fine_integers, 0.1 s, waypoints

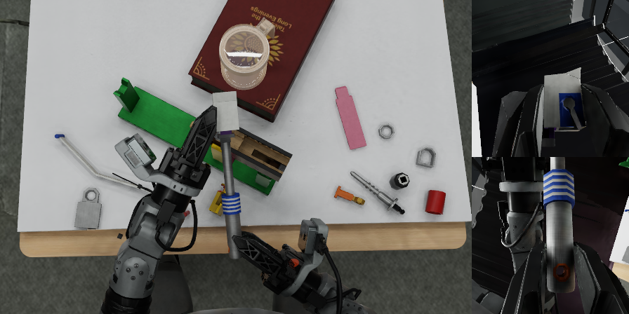R 149 -16 188, 58 78 24, 33 4 -94, 21. L 304 14 292, 84 -47 27, -34 -6 94, 29. Camera 125 -11 952, 18 -1 -98, -4 -100 0
14893,-1634,18804,-13408,2729,-7509,2091,30437,1350,29166,12583,5562,10867,2942

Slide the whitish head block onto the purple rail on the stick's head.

14833,-1650,18729,-13525,2769,-7453,0,29661,1175,28878,12600,5552,10932,98
